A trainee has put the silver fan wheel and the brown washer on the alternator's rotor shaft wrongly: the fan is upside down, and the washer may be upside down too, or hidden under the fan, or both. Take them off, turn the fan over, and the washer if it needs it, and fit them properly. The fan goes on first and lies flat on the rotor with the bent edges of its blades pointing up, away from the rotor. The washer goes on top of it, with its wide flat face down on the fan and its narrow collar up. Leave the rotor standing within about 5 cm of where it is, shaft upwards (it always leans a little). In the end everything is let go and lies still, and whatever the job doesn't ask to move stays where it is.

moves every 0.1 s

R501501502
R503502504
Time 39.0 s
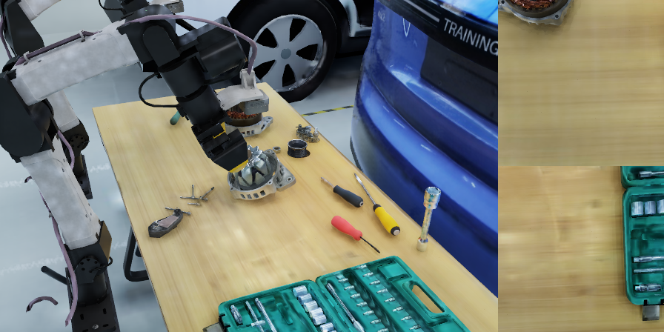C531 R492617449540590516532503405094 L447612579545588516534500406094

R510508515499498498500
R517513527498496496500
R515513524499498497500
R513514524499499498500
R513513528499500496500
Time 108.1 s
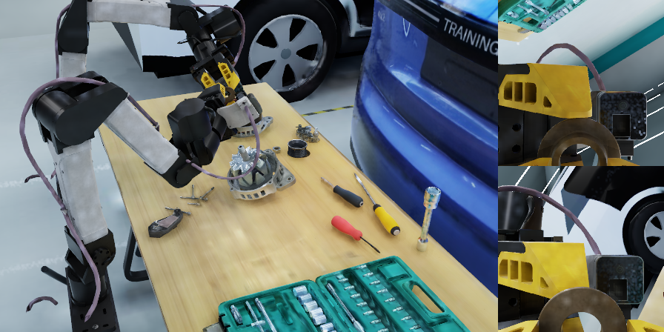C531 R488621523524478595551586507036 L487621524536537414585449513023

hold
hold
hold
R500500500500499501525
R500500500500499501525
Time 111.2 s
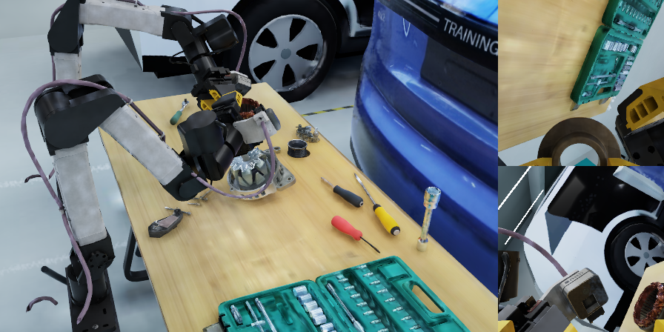C531 R500623509534480592551586500059 L487635523539562432552424460023

R502494492502503499500 L498510503526507481490
R502494492502503499500 L498509504527507481490
R502494492502503499500 L498508505527507481490
R502494492502503499500 L499507507527507480490
R502495494502503500500 L499505508527506480490
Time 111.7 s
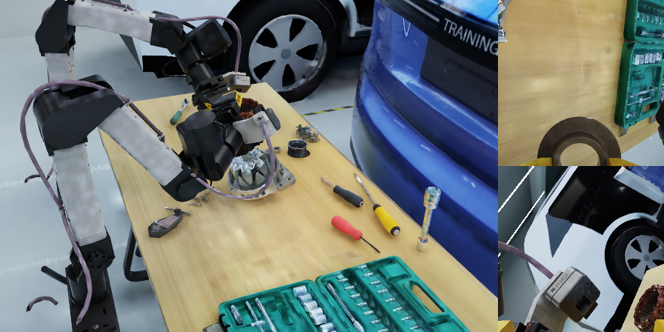C531 R500622508535479591551586500059 L487638521548569445529429436023

R501497496 L499504508527506481490
R501499498 L499503508527506482490
R502499498 L499502509528505481490
R502499498 L499501510528505481490
R502499498 L499499511528504481490
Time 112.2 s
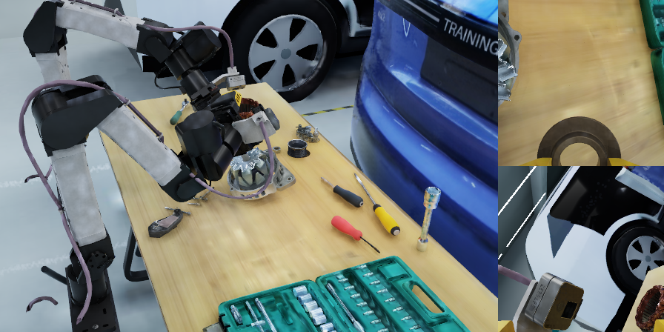C531 R499622508535479591551586500059 L488640520558570458507445417023

R502499498 L499497512528504482490
R502499498 L498497512529503482490
R502499498 L498495513529502482490
R502499498 L497494513529502482490
R502499499 L497492515529501482490
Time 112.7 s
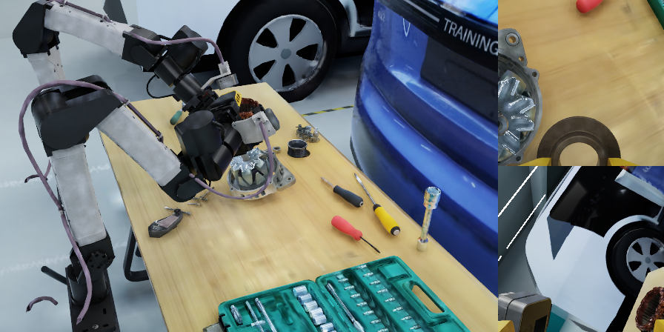C531 R499622507536479591551586500059 L488639519569566470491467406023

L496492515529500482490
L495491516529499482490
L493490517530498483490
L494493518528497485490
L495495519527496487490
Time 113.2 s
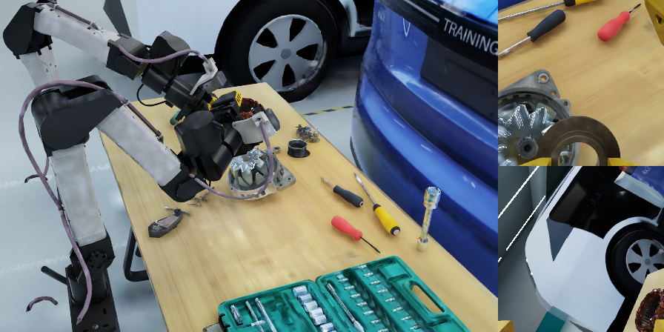C531 R500622507537478591551586500059 L487637519582555485482501402023

L500507521522495493490
L503518523518494499490
L503515520513494500490
L504521518510494502490
L505521518508494503490
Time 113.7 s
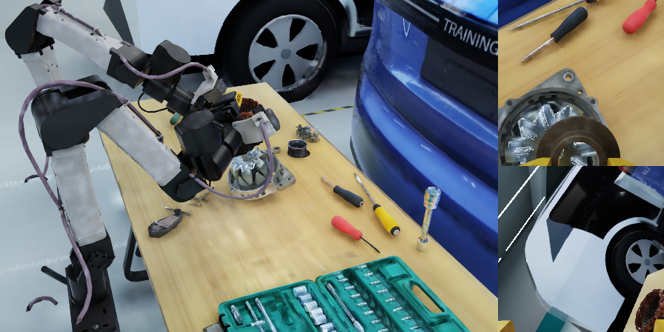C531 R500622507537478590551586500059 L488641521583555494483515403023

L506522517507494503490
L504517517506494502490
L503513518506494501490
L502512518506494501490
L502513518506494501490
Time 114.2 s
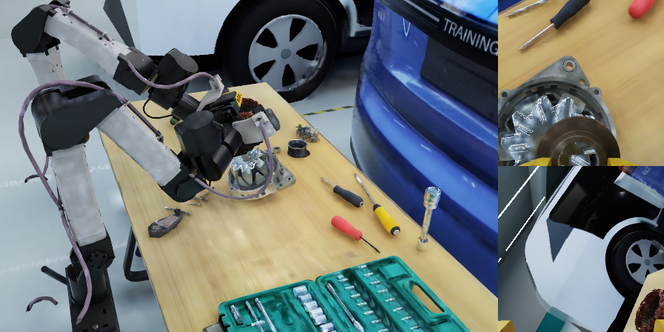C531 R500622507537478590551586500059 L490647522581558496483516403023

L503513517506494501490
L502510517505494501490
L501511517505494501490
L502510517505494501490
L502509516505494500490
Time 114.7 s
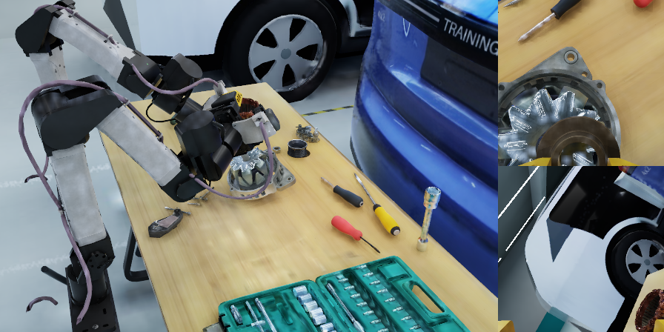C531 R500622507537478590551586500059 L491650523580560497484517403023

L501506516505495500490
L500503516505495499490
L500502516505495499490
L500502515505495499490
L499502515505495499490
L500502515505495499490
L500502515504495499490
L500502515504495499490
L499502515504495499490
L499503514504495499490
L499503514505495499490
L499502514505495499490
L499503514505495499490
L499502514504496499490
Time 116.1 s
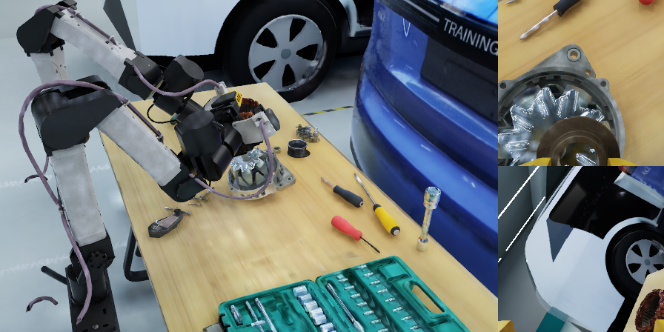C531 R500622507537478590551586500059 L491651523579561498485517403023

L499502514504496499490
L499503513504496499490
L499503513504496499490
L499503513504496499490
L499503513504496500490
L499503513504496500490
L499503512504496500490
L499502511504496500490
L499503511504497500490
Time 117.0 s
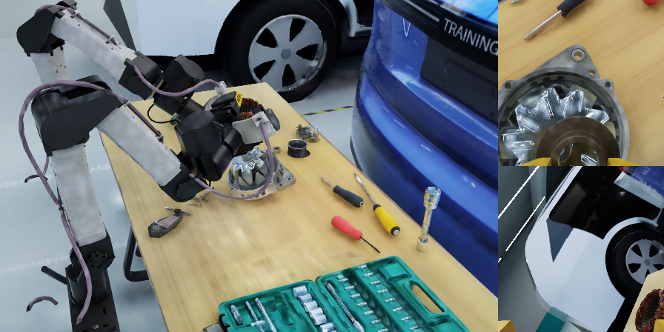C531 R500622507537478590551586500059 L492651524580560499485518403023

L499503510504497500490
L498503510504497500490
L498503510503497500490
L498503510503497500490
L499502510503497500490
L499502510503497500490
L499502510503497500490
L499502509503497499490
L499502509503497500490
L499502508503497500490
L499501507503497500490
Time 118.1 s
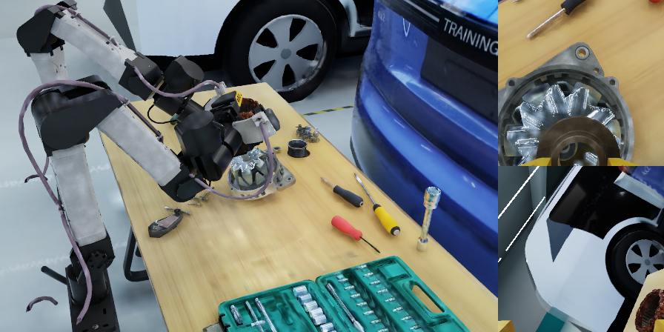C531 R500622507537478590551586500059 L492651525580561500486519403023

L499501507503498500490
L499501507502498500490
L499501506502498500490
L499501506
L499501506
L499501506
L499501506
L499501505
L499501503
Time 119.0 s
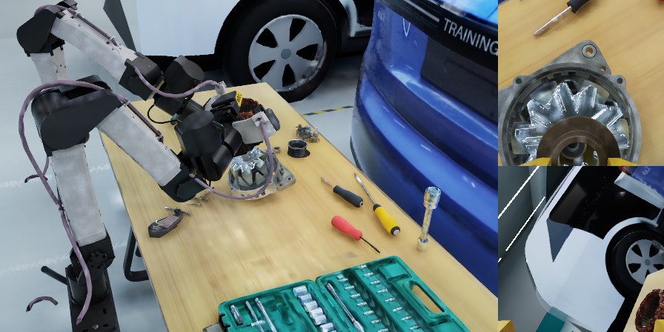C531 R500622507537478590551586500059 L492651526580560503488520403023

L499500502
hold
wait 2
L500501501
hold
L502503502501499500490
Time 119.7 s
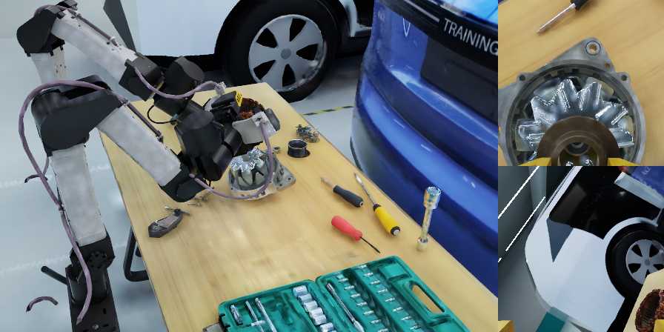C531 R500622507537478590551586500059 L491652527579561504488521403023

L505505502502498499490
L506508503502498500490
L505511503502498501490
L504511501
L503510501501499501490
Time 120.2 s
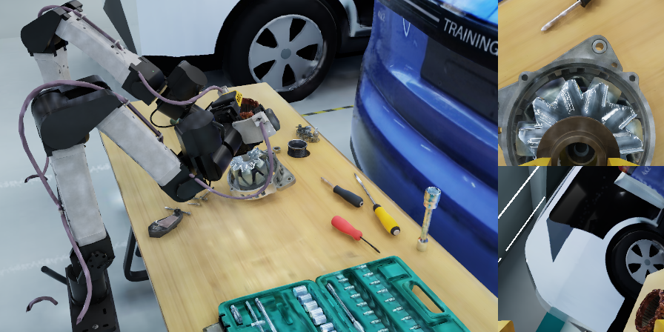C531 R500622507537478590551586500059 L493654528579561507490523403023

L502510501502499502490
L502510501502499502490
L502511502502498503490
L502513503503498503490
L502516503503498504490
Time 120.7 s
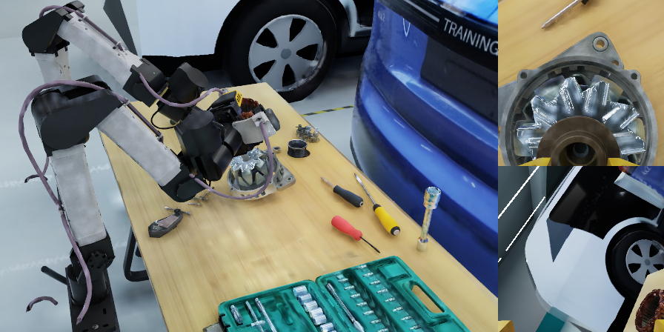C531 R500622507537478590551586500059 L493655528579561507491524403023

L501520503503498505490
L501520504503498505490
L500518502503498505490
L502515502502498503490
L504513502502498502490
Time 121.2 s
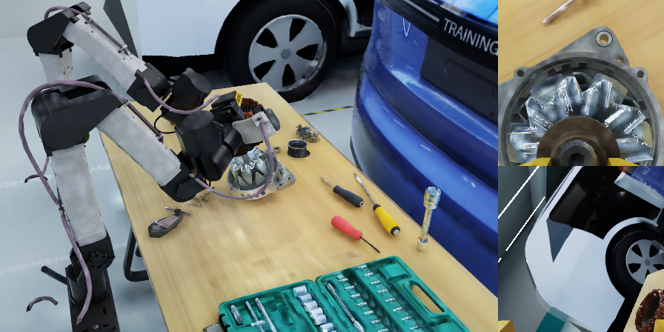C531 R500622507537478590551586500059 L495659528578561510492525404023

L505512502502498501490
L506510503502497500490
L503509503
L501507502501498501490
L500505501
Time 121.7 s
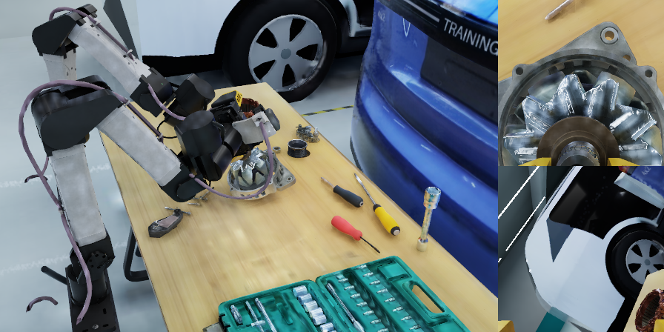C531 R500622507537478590551586500059 L496661529578561512494527404023

L500504501
L500504501
L500504501
L500504501
L500504501
L500504501
L500503501
L500503501
L500503501
L500503501
L500503501
L500503501
L500502501
hold
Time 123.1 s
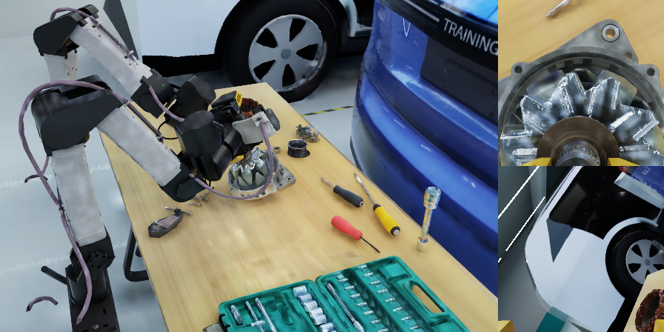C531 R500622507537478590551586500059 L496662529578561513494527404023

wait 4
L500503500501500501490
L501504501
L501505501
L501505500501500501490
L501504500
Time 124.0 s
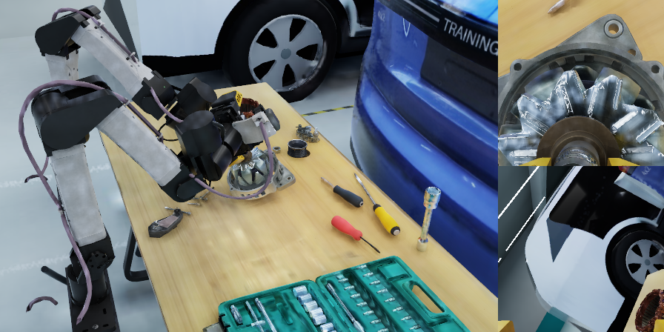C531 R500621507537478590551586500059 L497663530577562514495528404023

L501503499
L500502499
hold
L500501499500500501514
L500501499500500501513
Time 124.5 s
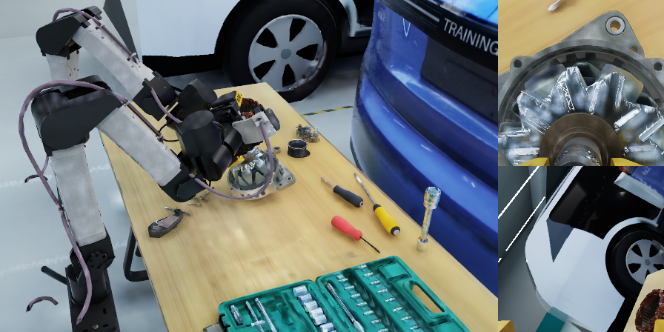C531 R500621507537478590551586500059 L497664530577562515496529404030

L500501499500501500509
L501500497
L501500497
L501500498
L501500497
L501500497
L501499497
L500498497
L497489495
L494480493
L490466490499501499531
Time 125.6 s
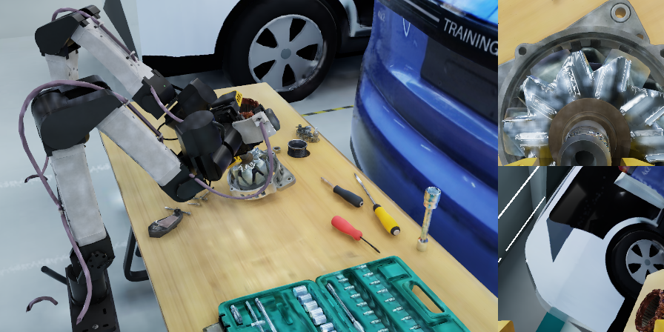C531 R500621507537478590551586500059 L494664531574565518495531405042

L489452486498501497531
L492441481496502493515
L497431480495502489500
L500442484495502490500
L501457487495502491500
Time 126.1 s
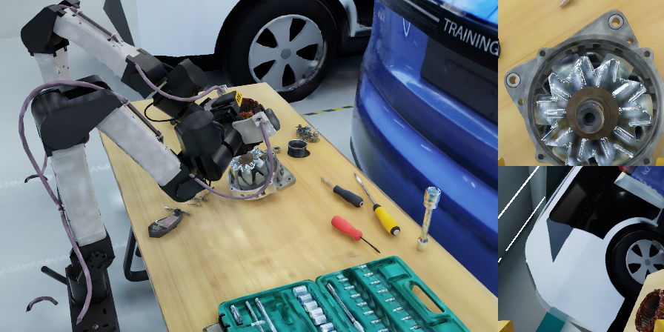C531 R500621507537478590551586500059 L489651528573566519495532405065

L502471490496502493500
L502476490496502494500
L503476490496503494500
L503476490496503494500
L503476490496503494500
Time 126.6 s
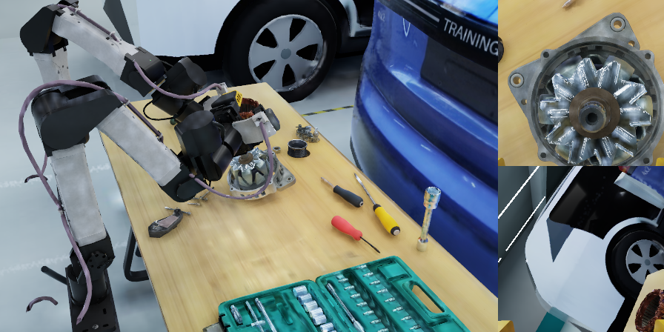C531 R500621507537478590551586500059 L489651528573566519496532405065

L503476490496503494500
L504476490496503493500
L504476490496503493500
L504476490496503493500
L504476490496503493500
L504476490496503493500
L504477490496503494500
L504477490495503494500
L503479491496503494500
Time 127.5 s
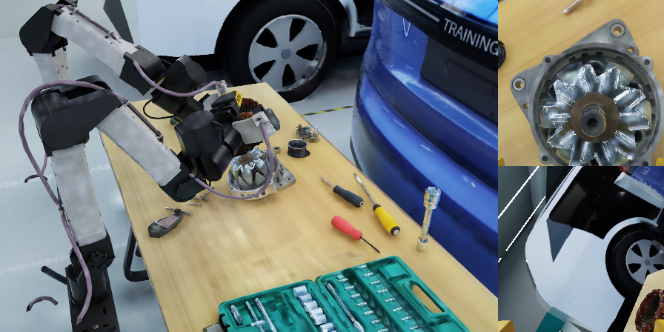C531 R500621507537478590551586500059 L489649528574565519497532405065

L502482492496503495500
L502484492496503496500
L502484492496503496500
L502485492496503496500
L502485492496503496500
L502485492496503496500
L502485492496503496500
L502485492496503496500
L502486492497503496500
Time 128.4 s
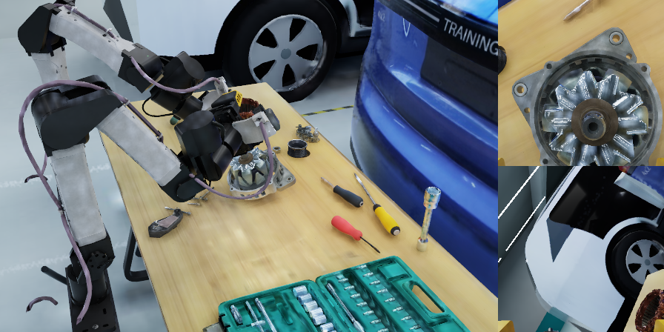C531 R500621507537478590551586500059 L489646527575563517496530405065

L502491494498502497500
L502496496
L502499497
L502499498
L502499498
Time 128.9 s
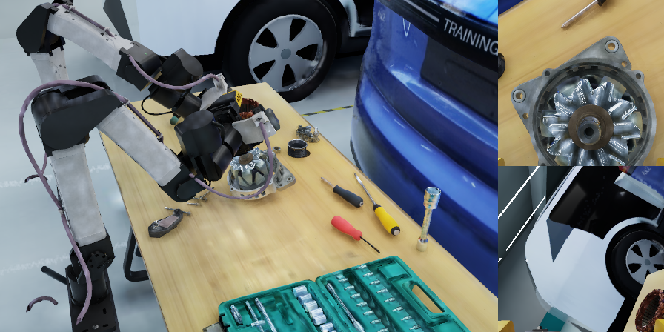C531 R500621507537478590551586500059 L489645526576563516496530405065

L501499498
L501499498
L501499498
L502499498
L502499498
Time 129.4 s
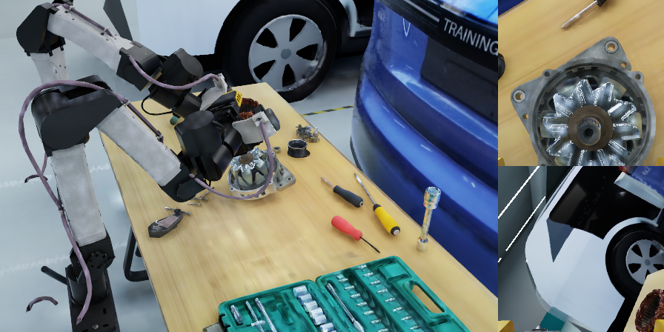C531 R500621507537478590551586500059 L489645526576562516496530405065

L501499498
hold
L501499498
hold
hold
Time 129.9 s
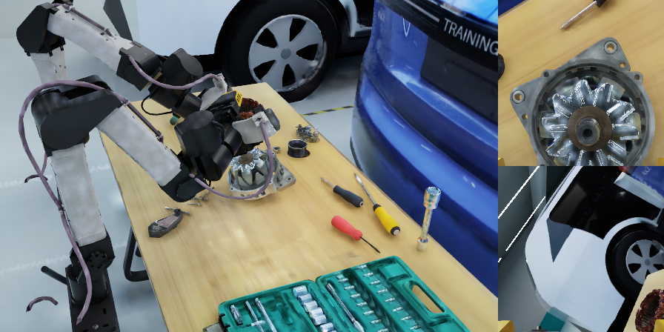C531 R500621507537478590551586500059 L489645526576562516496530405065

done
